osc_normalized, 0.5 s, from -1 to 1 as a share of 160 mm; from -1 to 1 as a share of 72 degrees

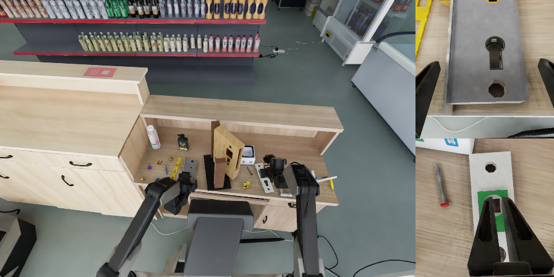R 522 -313 67, 71 10 -70, 15 -99 1, 8. L 467 132 29, 87 -3 -49, -7 -100 -6, 90. Camera -59 5 1013, 65 1 -76, 1 -100 0

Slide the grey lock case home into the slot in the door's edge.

[0.000, 0.000, 0.000, 0.000, 0.000, 0.000, 0.85, 0.035, -0.002, -0.072, 0.000, 0.000, 0.000, -0.72]
